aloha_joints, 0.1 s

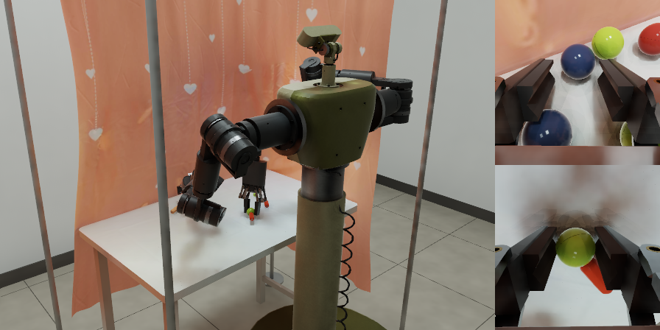R joints 0 112 -29 -61 -68 -58 -33, 354 -3 27, -9 15 -98, -94 -34 4, 33. L joints -113 -95 144 -68 19 40 -44, 668 78 25, 74 -34 -58, -42 -91 0, 40. Camera -988 1149 863, 72 -60 -34, -64 -77 0
[-1.979, -1.660, 2.516, -1.191, 0.326, 0.702, -0.766, 0.52, -0.006, 1.959, -0.500, -1.072, -1.187, -1.007, -0.578, 0.43]

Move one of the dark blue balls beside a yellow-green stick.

[-1.981, -1.671, 2.511, -1.176, 0.337, 0.700, -0.774, 0.56, -0.008, 1.954, -0.501, -1.092, -1.190, -0.990, -0.572, 0.33]
